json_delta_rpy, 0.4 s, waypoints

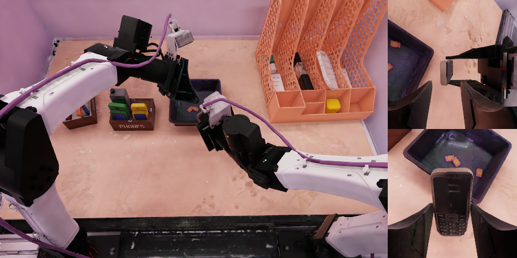R 314 -41 97, 81 42 -42, 53 -83 18, 50. L 362 16 183, 7 -88 -47, -76 -35 55, 40. Camera -24 18 701, 48 -1 -88, -1 -100 0

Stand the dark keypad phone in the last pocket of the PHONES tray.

{"right": {"position": {"x": 14.0, "y": 8.3, "z": 29.8}, "rotation": {"roll": 4.6, "pitch": -4.6, "yaw": -1.7}, "grip": 0.07}, "left": {"position": {"x": -3.1, "y": -2.1, "z": -5.8}, "rotation": {"roll": -0.5, "pitch": 0.5, "yaw": -1.5}, "grip": 0.47}}
